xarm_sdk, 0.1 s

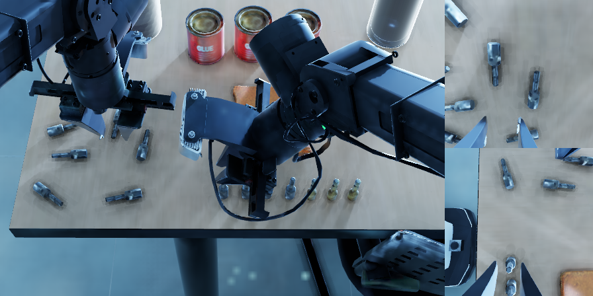R 345 1 68, 3 54 -84, 100 -5 1, 20. L 405 147 54, 1 0 -100, -11 -99 0, 28. Camera -6 -11 698, 52 2 -86, 3 -100 0
right.set_servo_cartesian([345.1, 1.3, 67.7, 179.5, -33.0, 87.7])
right.set_gripper_position(200)
left.set_servo_cartesian([404.7, 147.0, 53.7, -179.9, -0.3, -6.2])
left.set_gripper_position(280)

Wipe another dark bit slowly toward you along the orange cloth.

right.set_servo_cartesian([362.6, -19.2, 89.1, 180.4, -39.0, 88.7])
right.set_gripper_position(199)
left.set_servo_cartesian([405.0, 116.2, 31.0, -180.0, 0.1, -5.9])
left.set_gripper_position(281)
